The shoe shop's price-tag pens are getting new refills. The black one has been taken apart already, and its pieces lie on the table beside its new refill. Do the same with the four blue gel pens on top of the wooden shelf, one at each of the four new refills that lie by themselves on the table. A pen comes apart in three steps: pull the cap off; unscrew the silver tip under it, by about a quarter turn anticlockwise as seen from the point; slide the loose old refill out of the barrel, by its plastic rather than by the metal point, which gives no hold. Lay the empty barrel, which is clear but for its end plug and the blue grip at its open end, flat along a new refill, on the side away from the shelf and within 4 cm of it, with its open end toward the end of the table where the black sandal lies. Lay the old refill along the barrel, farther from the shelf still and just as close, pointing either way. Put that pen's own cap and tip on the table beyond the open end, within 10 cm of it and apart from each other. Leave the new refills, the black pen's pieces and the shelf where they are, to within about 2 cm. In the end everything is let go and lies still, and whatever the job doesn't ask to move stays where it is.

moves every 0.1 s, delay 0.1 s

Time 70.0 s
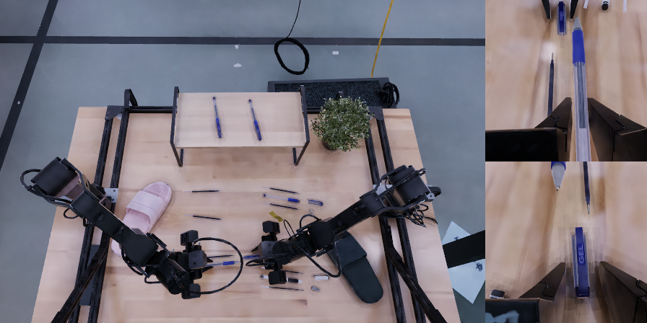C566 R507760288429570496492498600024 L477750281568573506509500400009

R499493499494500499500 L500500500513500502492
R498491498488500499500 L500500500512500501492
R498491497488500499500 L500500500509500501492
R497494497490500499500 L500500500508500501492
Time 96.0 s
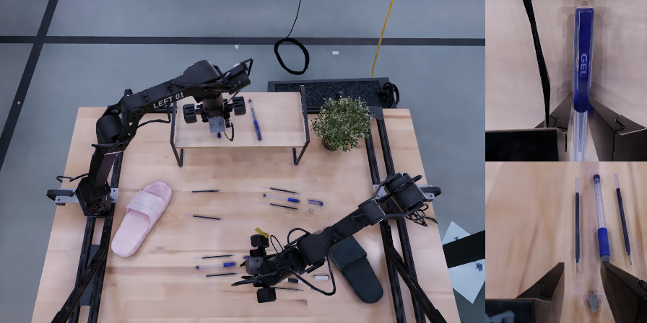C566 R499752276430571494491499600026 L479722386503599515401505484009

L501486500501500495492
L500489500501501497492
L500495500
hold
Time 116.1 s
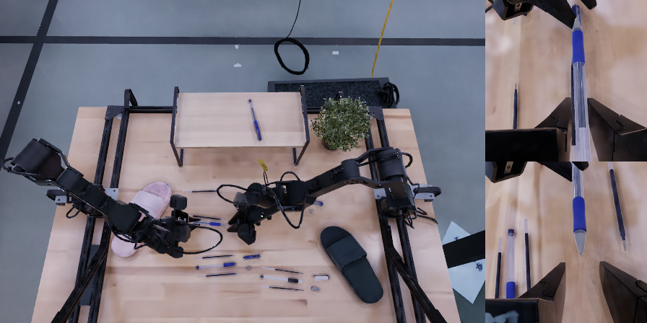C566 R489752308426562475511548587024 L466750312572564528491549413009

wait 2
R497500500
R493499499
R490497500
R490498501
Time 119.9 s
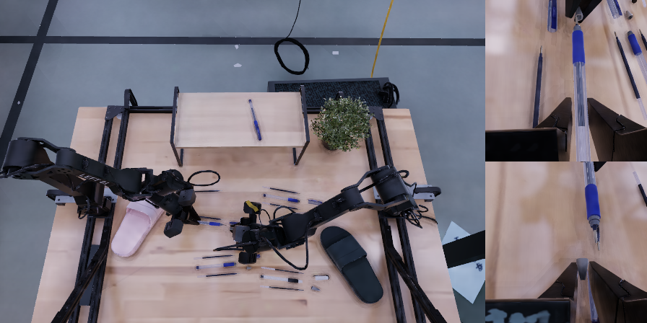C566 R491755308432567528511472595008 L466751312565569468489467406009

R503507496483499502493 L500500500512500498492
R503508496483499501493 L500500500512500499492
R503508496488500501493 L500500501512499499492
R503507496493500501493 L500500501512499499492
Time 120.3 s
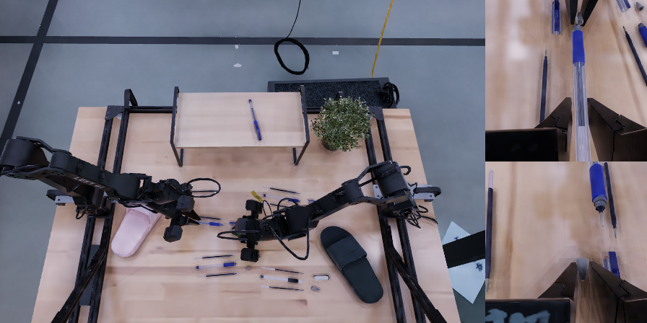C566 R492758307430571512512494599008 L466751312566572479488483402009

R503507498 L500500501512499498492
R501506499 L501500501513500498492
R500504500500500500514 L500500500508500499492
R500502500500500500512
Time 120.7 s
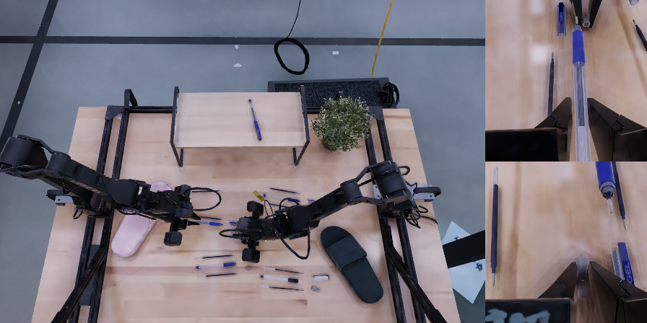C566 R493760305429570509511499599008 L466751312568573492489499401009

R501499501500500499510
R501498500
R500494501
R499493502
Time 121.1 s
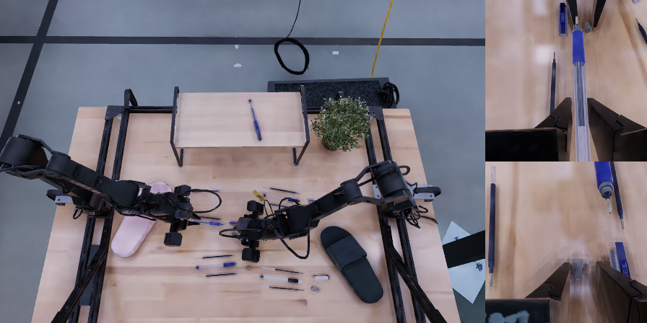C566 R493760306430571509512498599018 L466751312568573493489501401009

R498492501
R498493502
R498494503
R497496504
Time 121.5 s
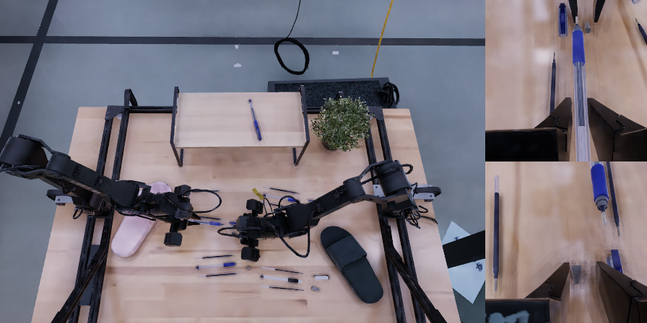C566 R492757306430571509512499599018 L466750312568573493489501401009

R497496503
R497496503
R497497503
R497497503
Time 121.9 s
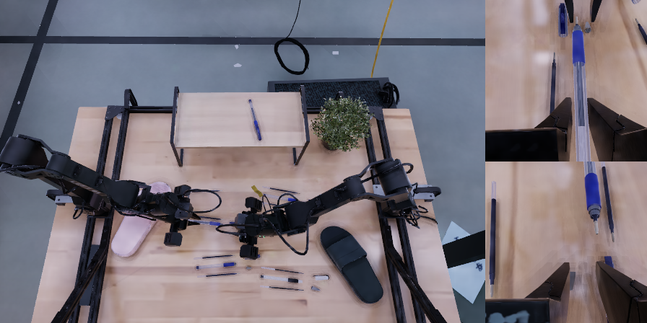C566 R491756307430571509512499599018 L466750312568573493489501401009

R498497502
R499498501
R498497501
R497496502
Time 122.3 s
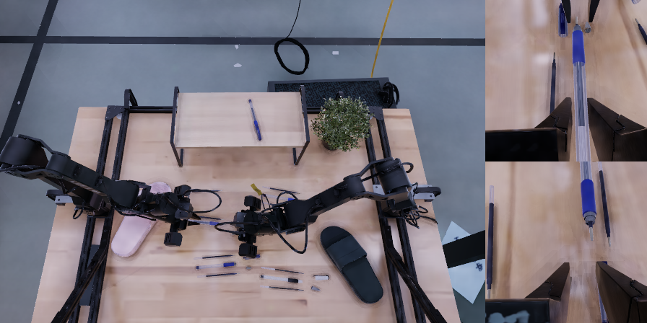C566 R491755308430571509512499599018 L466750312568573493489501401009

R497495502
R498496501
R497496501
R497496501
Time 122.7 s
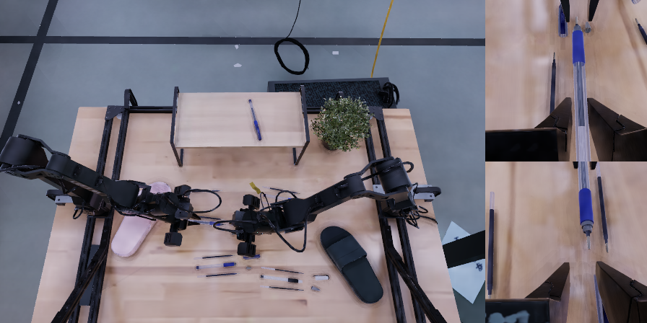C566 R490754308430571509512499599018 L466750312568573493489501401009

R498497502
R499498501
hold
hold
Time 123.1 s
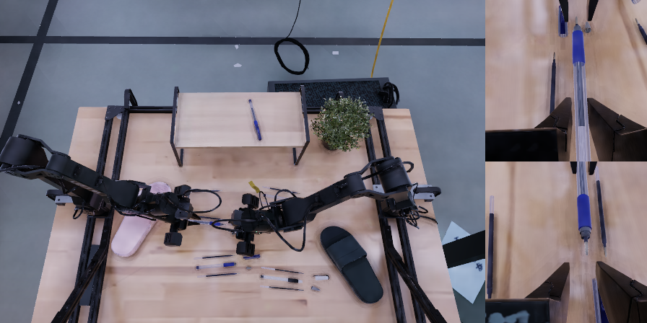C566 R489753309430571509512499599018 L466750312568573493489501401009

hold
R497499501
R494499501
R492499502
R492500502
R493500501
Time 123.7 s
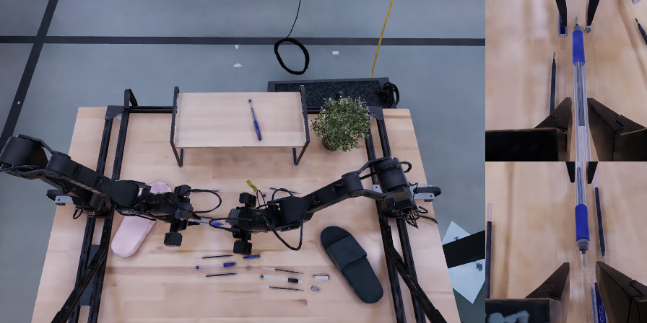C566 R487752310430571509512499599018 L466751312568573493489501401009

R495500500
R497500500
hold
R500501500500500500482
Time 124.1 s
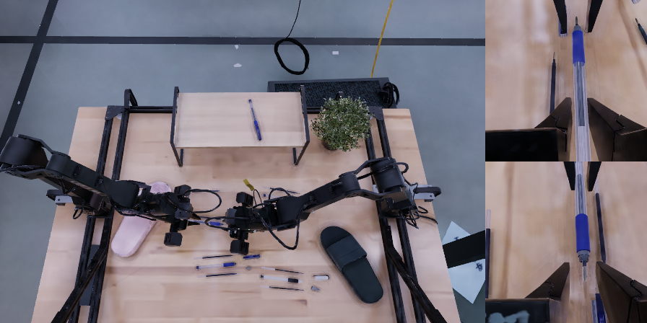C566 R485752310430571509512499599018 L466751312568573493489501401009

R500501500500500500482
R500501500500500500491
hold
R502501500 L498500500
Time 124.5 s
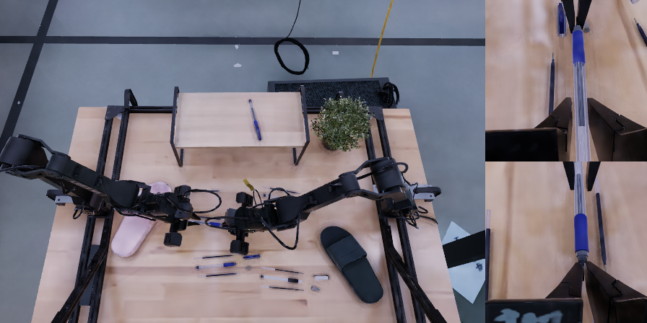C566 R485752310430571509512499599001 L466751312568573493488501401009

R504501500 L497500500
R509501499 L491501501
R513500498 L488500502
R511501498 L489500501
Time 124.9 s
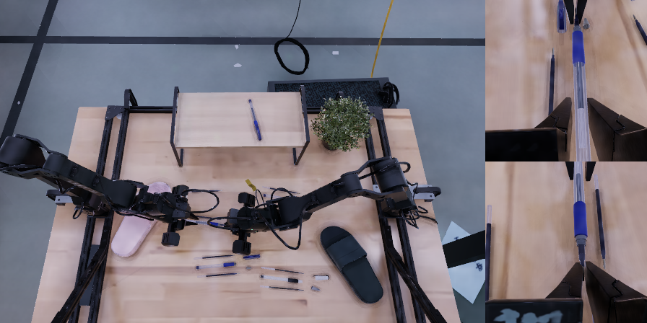C566 R486752310430571509511499599001 L465751312568573492488500401009

R510500499 L489501501
R513500499 L487501502
R515500499 L485501502
R511499498 L489501501
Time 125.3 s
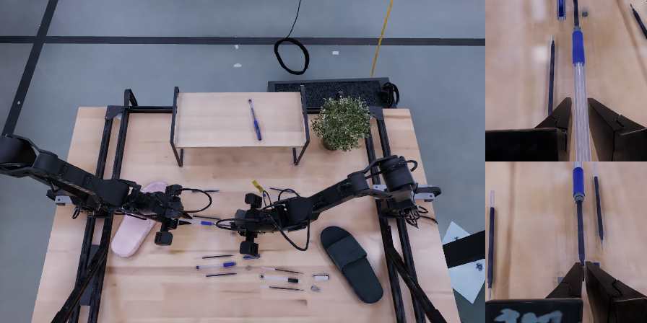C566 R492753309430571509511499599001 L459751313568573492488500401009

R511500499 L489501501
R512499499 L487500502
R514500498 L485501502
R509500499 L490501501
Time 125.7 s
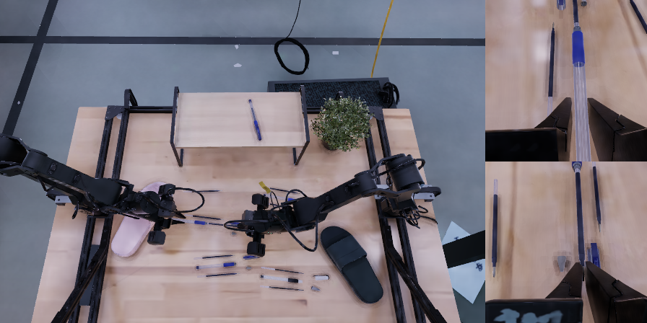C566 R497753308430571509511499599001 L454751313568572492488500401009

R506499499 L494500501
R506499499 L495499501
R504500497 L495501504
R502501494 L497501506
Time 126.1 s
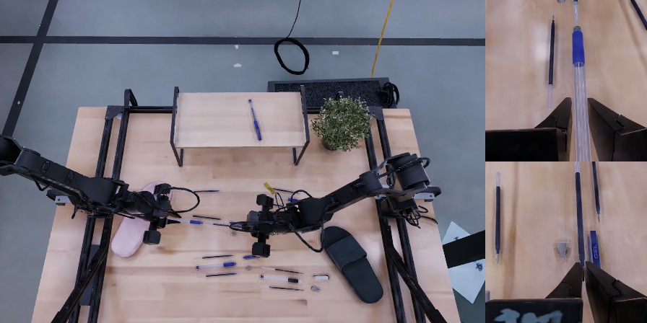C566 R500752308430571509511499599001 L452751314569572492488500401009

R499499494 L502500507
R496498494 L504500506
R490500495 L508501502
R487502497 L512502497
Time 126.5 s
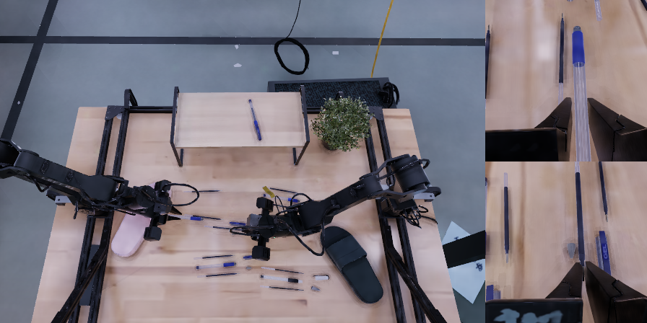C566 R499752306430571509511499599001 L452751316568573493489501401009

R488501498 L510502496
R488502498 L510502497
R487502497 L511504497
R489502497 L510502497
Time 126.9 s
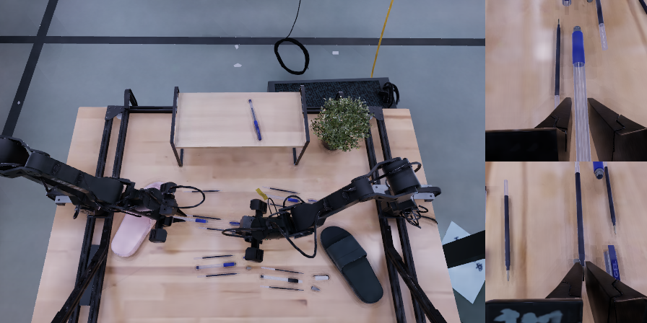C566 R495753305430570509512499599001 L455752315568573492488500401009

R488501498 L510502497
R486501498 L512503496
R487501498 L511502497
R489503498 L510503497
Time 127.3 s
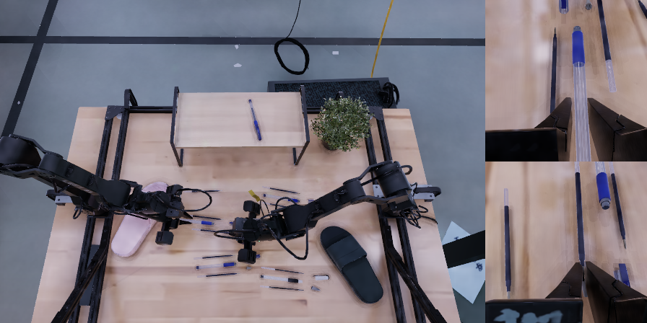C566 R489755304430571509512499599001 L460753313568573492488500401009

R488504498 L511505497
R488502498 L510503497
R490505499 L509505498
R490509500 L509509498
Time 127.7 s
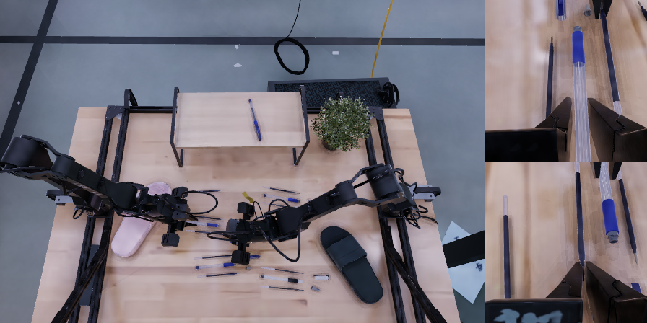C566 R486756303430571509512499599001 L464755312568573492488500401009

R492508500 L507508498
R496506500 L503506500
R499505499 L501506500
R500503499500500500514 L501503500500500500514
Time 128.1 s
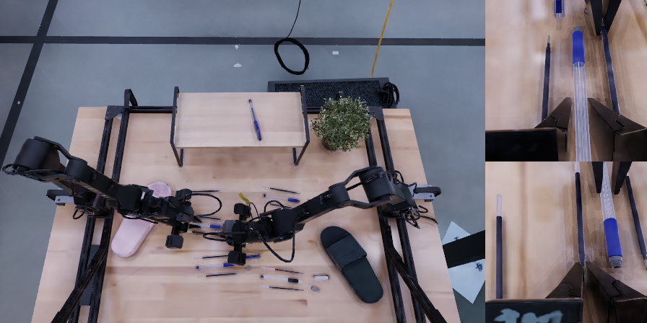C566 R483760304430571509512499599001 L466758312568573492488500401009

R500501499500500500513 L499501500500500501512
R500499500500500500510 L500498500500500500509
R500496501 L500496500
R501493500 L500491502
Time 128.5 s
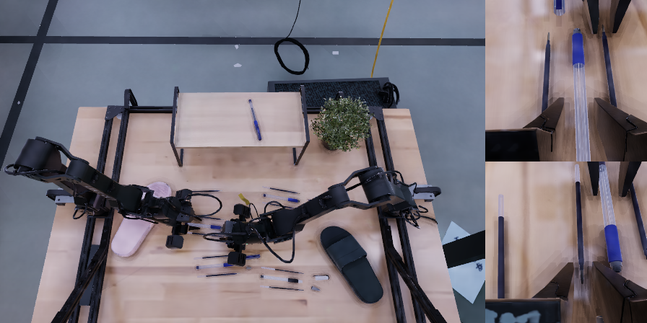C566 R483760303430570509512499599013 L466758312568573492488500401019

R503489500 L500487503
R503491499 L500489502
R504492500500500500514 L499489504500500500509
R504491499500500500514 L499488507500500500509
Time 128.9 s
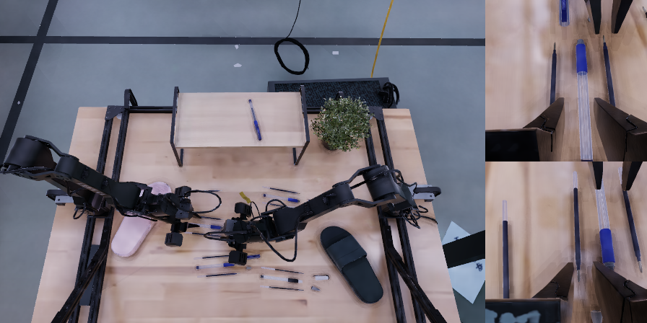C566 R484756303430571509512499599015 L466754313568573493489500401021

R504492499500500500509 L498491506500500500506
R505492499 L498491506
R506491499 L499488507
R505493499 L499490507
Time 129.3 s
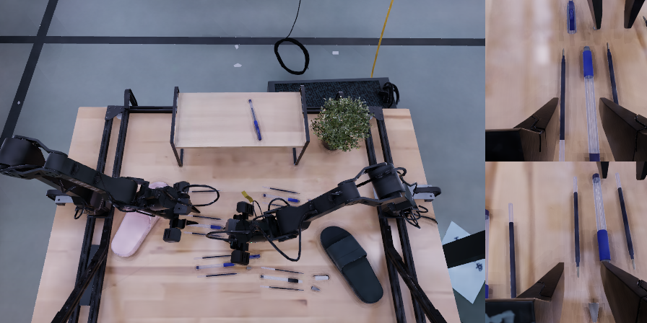C566 R485753303430571509511499599026 L465750316568573493489500401028

R502497500 L499495503
hold
hold
hold
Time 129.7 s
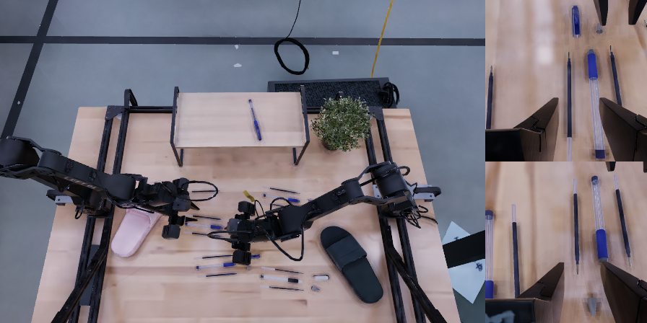C566 R486752303430570509511499599026 L465748317568573493489501401028

hold
R500498503500502500500
R499495512499507499500
R499490525498513497500
R500485537498519497500
R503480547498524497500
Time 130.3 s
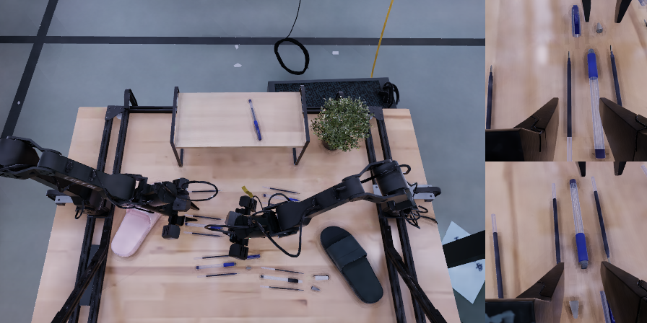C566 R486749309433572517524499597026 L465748317568573493489501401028

R507475553497528497500
R512471558497531497500
R518467562499533498500
R524463563500533499500
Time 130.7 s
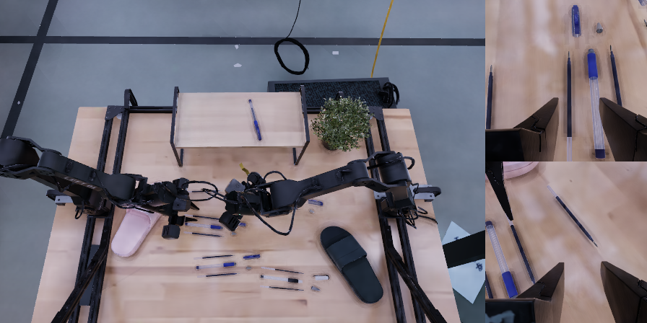C566 R490739331447575539560500580026 L465748317568573493489501401028

R528461560501532500500
R532461555502530501500
R534462549503528502500
R533465541503524502500
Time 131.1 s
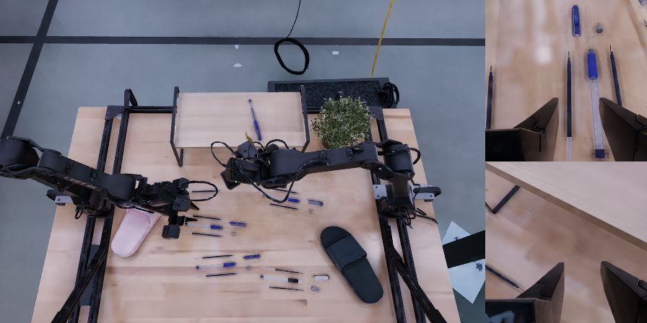C566 R501723354469574560588498547026 L465748317568573493489501401028

R529471532503520502500
R522477524503515501500
R514486514502508501500
R506495506501503501500
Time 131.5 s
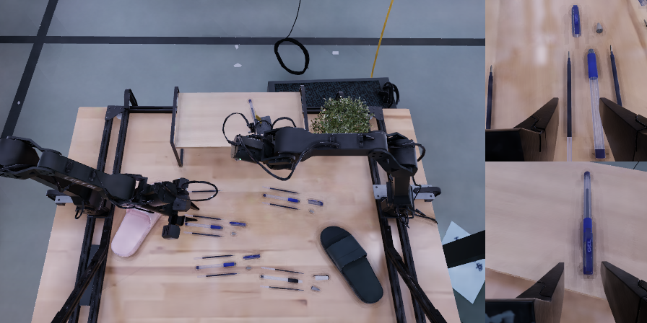C566 R511712366484570569597499524026 L465748317568573493489501401028

hold
hold
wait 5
R500505502 L499498504500499500500
R500511504 L498497507500498501500
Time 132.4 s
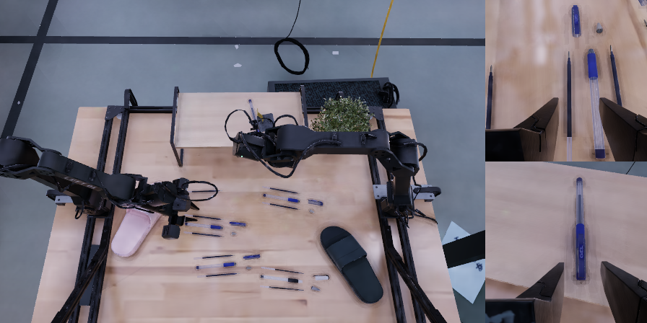C566 R512711367484570570597500522026 L465748317568573493489501401028

R500510504 L498497506
R500510505500501500500 L498497505500497500500
R500512505 L498495507500497499500
R500510504 L497497506
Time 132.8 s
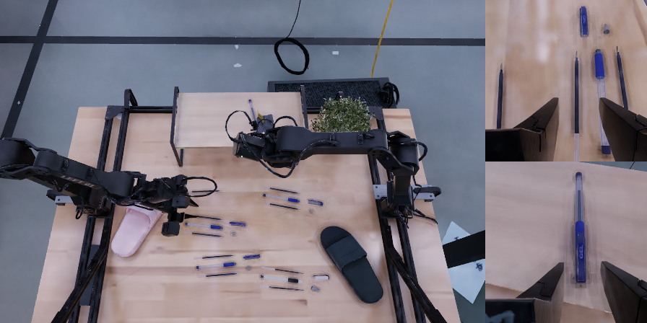C566 R512715369485569570598500522026 L464746319568573495492500400028

R500511505 L497497506500497500500
R499512506 L497497507500497501500
R499510504 L498497506
R499510504499501500500 L498497506500497500500
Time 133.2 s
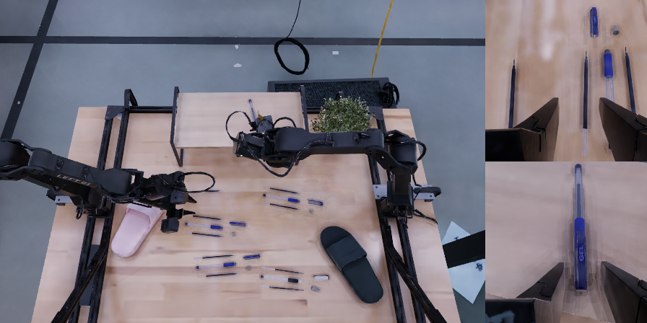C566 R512720371485569570598500521026 L463745322568573497496500400028

R499511505 L497496506
R499510505 L497497506500498500500
R500508503 L497498507500497500500
R500507500 L497496508500497500500
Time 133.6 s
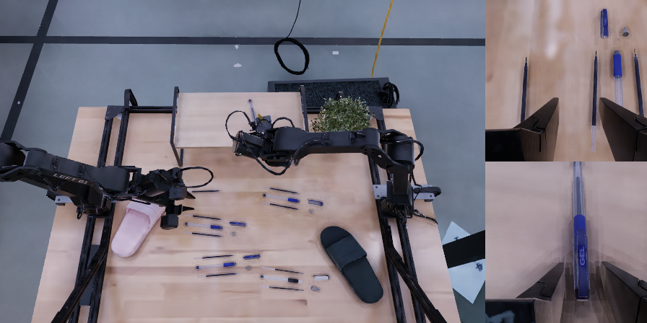C566 R512723373485570570598500520026 L462744325569573500499500400028

R501507499 L498497507
R501505500 L498497505500498500500
R501504500 L498497505500497500500
R501504500 L498497506
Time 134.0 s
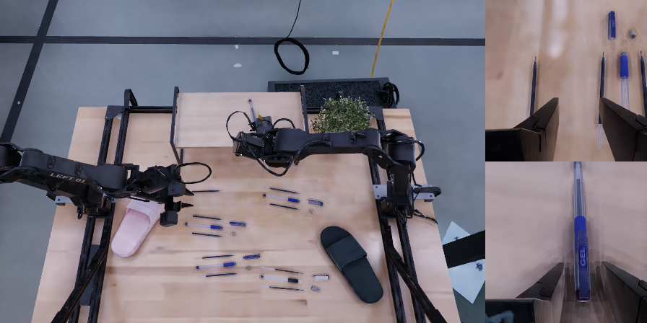C566 R512723373485569571598501520026 L461742327569573502502500400028

R501504499500500498474 L499498504
R501504500500500498474
R500504499499500499485
R500504499499500499487
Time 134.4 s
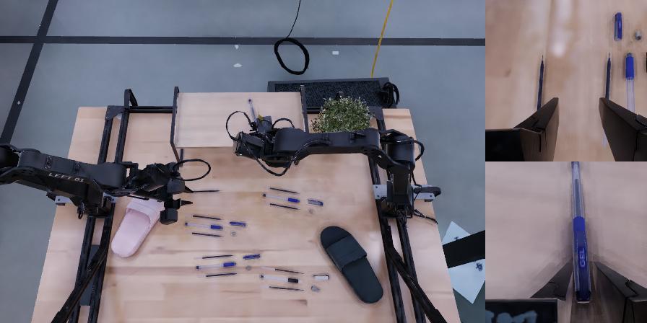C566 R512723374486568572598500520014 L461742328568573503504500400028

R499503499499500500487
R500503499499500499487
R500501499
R500498499
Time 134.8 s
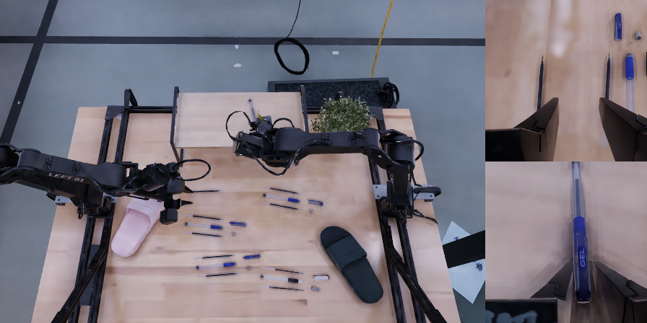C566 R512723374486569571598499520014 L461742328568573503504500400028

R500497499
R500496499
R500496500
R499495500
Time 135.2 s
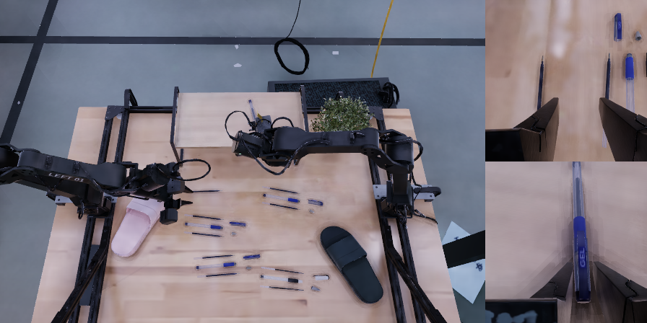C566 R512723373486570570598499520014 L461742328569573503504500400028

R499495500
R499495500
R500495500
R500495500
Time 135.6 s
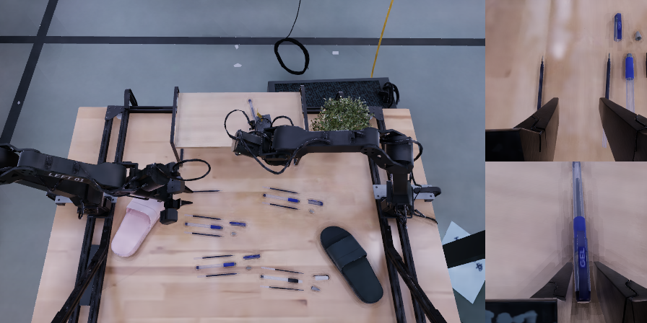C566 R512722373487570570598498520014 L461742328569573503504500400028

R500495500
R500494500
R500494500
R500494501
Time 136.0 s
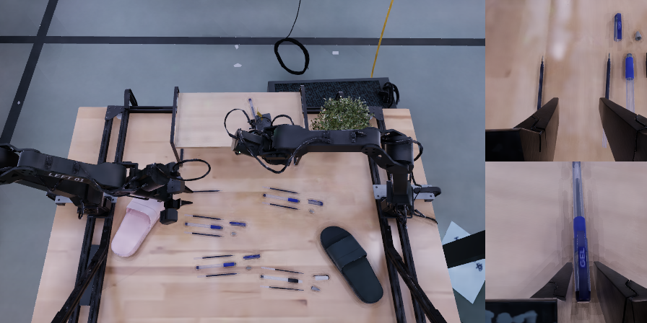C566 R512720373487570570598498520014 L461742328569573503504500400028

R499494500
R499495500
R500497500
hold
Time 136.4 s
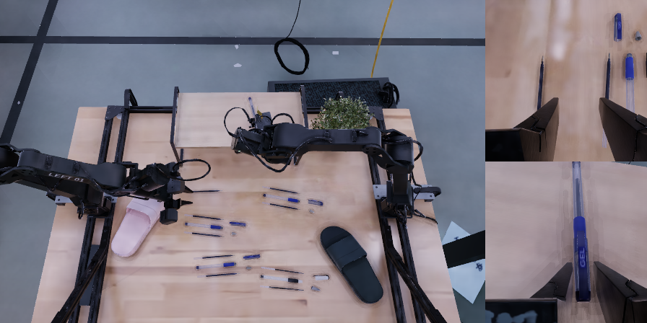C566 R512719373487570570598498520014 L461742328569573503504500400028

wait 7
R498498490500495500490
R495494464500483500490
R495490436500470500490
R499490420501463500490
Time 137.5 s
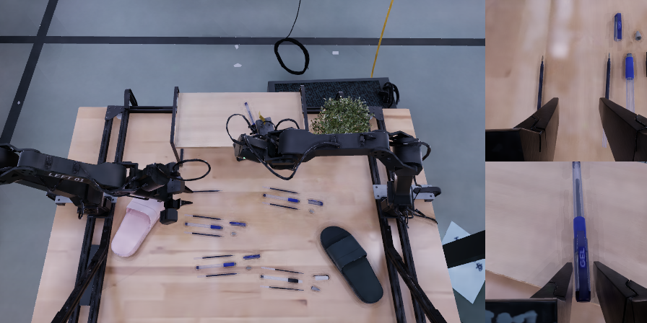C566 R511717364476570567594499534014 L461742328568573503504500400028

R505492425501465500490
R507496449501476500490
R504498480501490500490
R501501497
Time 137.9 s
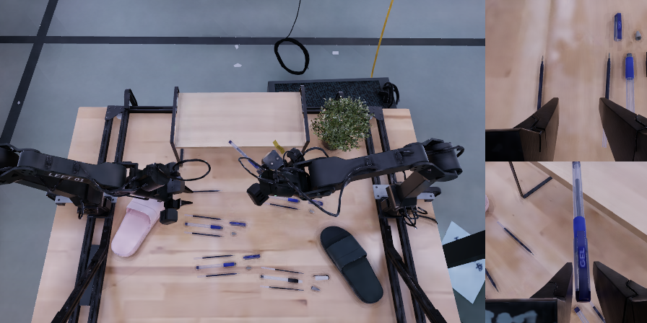C566 R512713339451570552573499569014 L461742328568573503504500400028

hold
hold
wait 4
R498503499499498500490
R491511496498494499490
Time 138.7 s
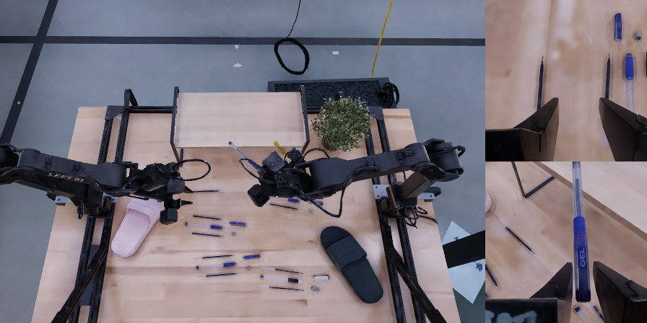C566 R512714339451570552572499569014 L461742328568573503504500400028

R482522494498489497490
R474531491498483496490
R469538489498478497490
R468542488498475498490
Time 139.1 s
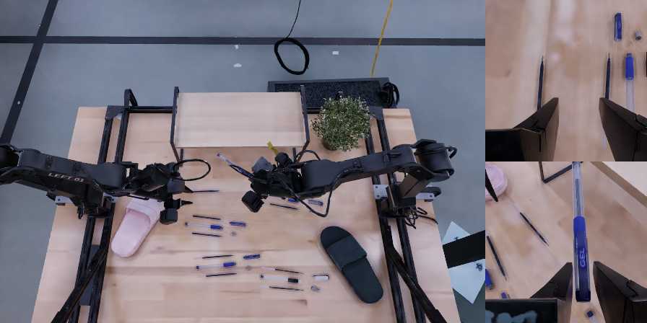C566 R504723336446573541559499581014 L461742328568573503504500400028

R469542488499473500490
R472541488500472501490
R476537489501473503490
R481531491502475505490
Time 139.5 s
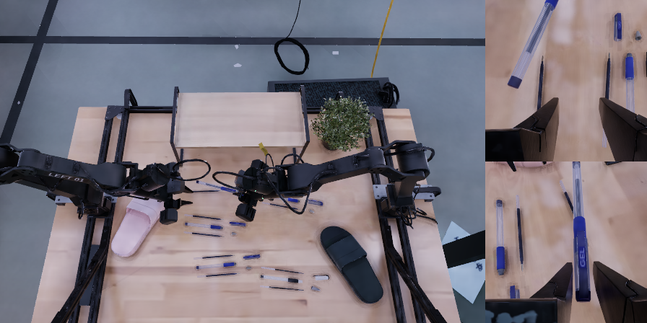C566 R493741332435574517526501597014 L461742328568573503504500400028

R486525493503479505490
R491519494503484504490
R496511496502490503490
R499504498500496501490
